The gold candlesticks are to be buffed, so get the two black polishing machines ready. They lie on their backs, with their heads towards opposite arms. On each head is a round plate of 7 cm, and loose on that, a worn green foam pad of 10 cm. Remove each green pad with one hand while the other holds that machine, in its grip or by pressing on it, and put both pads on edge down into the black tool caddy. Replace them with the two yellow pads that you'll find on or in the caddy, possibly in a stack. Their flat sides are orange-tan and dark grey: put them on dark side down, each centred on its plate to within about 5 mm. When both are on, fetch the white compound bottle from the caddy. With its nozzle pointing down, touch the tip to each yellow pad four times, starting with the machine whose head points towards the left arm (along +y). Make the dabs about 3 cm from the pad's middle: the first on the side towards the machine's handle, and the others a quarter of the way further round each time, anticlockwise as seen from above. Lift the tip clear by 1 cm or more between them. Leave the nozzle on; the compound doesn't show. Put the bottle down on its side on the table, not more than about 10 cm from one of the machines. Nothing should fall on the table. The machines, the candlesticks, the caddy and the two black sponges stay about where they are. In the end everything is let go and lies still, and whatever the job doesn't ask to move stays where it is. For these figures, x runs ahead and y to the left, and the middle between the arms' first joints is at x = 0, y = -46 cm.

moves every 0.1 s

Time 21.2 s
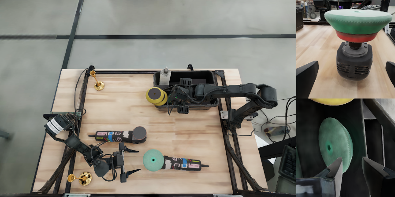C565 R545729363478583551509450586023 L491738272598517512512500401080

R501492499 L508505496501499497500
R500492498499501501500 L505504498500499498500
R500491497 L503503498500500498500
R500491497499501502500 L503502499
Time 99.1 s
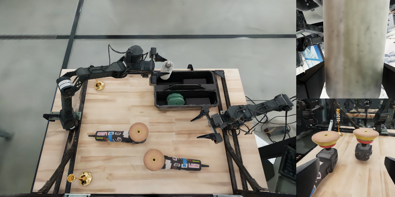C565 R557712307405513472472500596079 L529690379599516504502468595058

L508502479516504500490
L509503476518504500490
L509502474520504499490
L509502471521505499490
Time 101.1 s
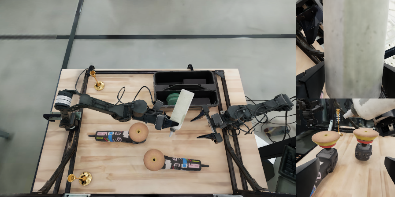C565 R557712307405513472472500596079 L535696307598505480493416447058

L490503462526504492490
L489502464526504492490
L489502466525503492490
L488502468523502493490
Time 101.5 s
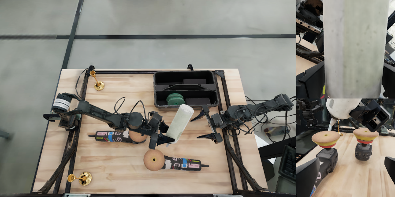C565 R557712307405513472472500596079 L531697292597502475481441422058

L488502470522502493490
L488502472521502493490
L488502474520502492490
L488502476518502493490
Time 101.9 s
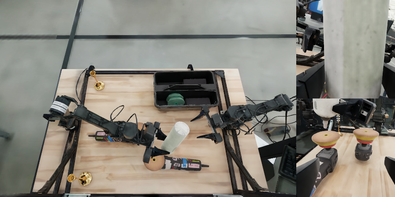C565 R557712307405513472472500596079 L526698281596500471473468409058

L489502479517502494490
L490502481515502494490
L490501484513501494490
L491501485511501495490
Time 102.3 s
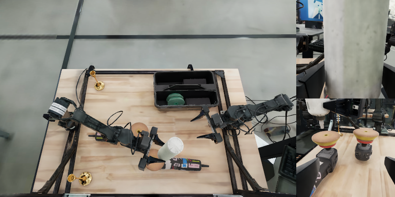C565 R557712307405513472472500596079 L522699274595498468468489406058

L492501488509501496490
L494500491508500497490
L496500494506500498490
L498500497503500499490
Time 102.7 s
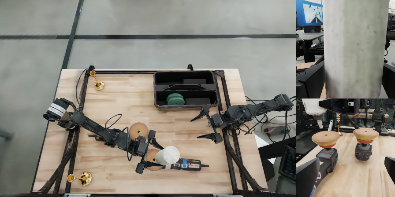C565 R557712307405513472472500596079 L520699270594497467467499406058

L499500499
hold
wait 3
L500506499
L501512498
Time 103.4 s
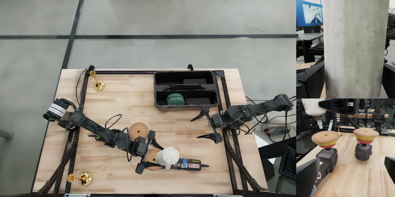C565 R557712307405513472472500596079 L520700270594497467467500406058

L502516497
L502511499
L500510499
L500512499
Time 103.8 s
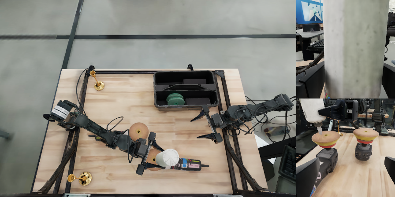C565 R557712307405513472472500596079 L520705269594497467467500406058

L500513500
L500511500
L500511500
L500507500
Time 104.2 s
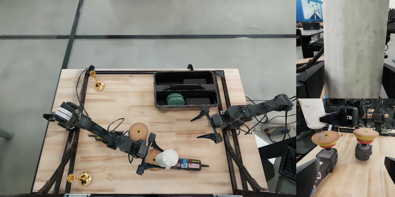C565 R557712307405513472472500596079 L520709269594497467467500406058

L500503500
L500490500
L500478500
L496480504
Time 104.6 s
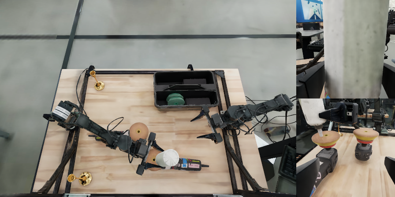C565 R557712307405513472472500596079 L520704270594498467467500406058

L493488508
L491495510
L491495509
L492498510
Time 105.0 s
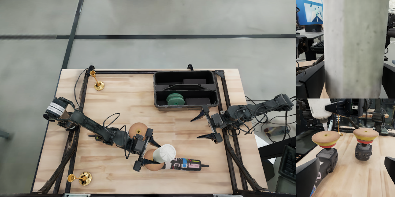C565 R557712307405513472472500596079 L517701273594497467467500406058

L492503510
L491506510
L492505508
L496508505
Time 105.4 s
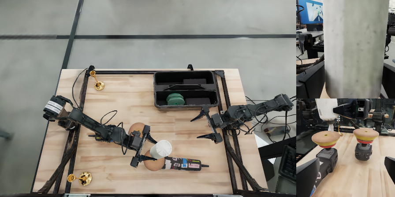C565 R557712307405513472472500596079 L514703277594497467467500406058

L499512501
L500512499
L500512499
L500512500
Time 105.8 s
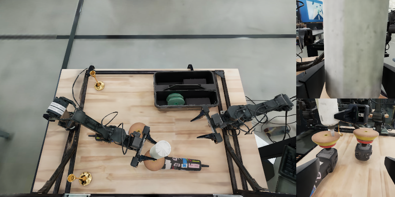C565 R557712307405513472472500596079 L514708277594497467467500406058

L500507500
L500503500
L499490500
L499478500
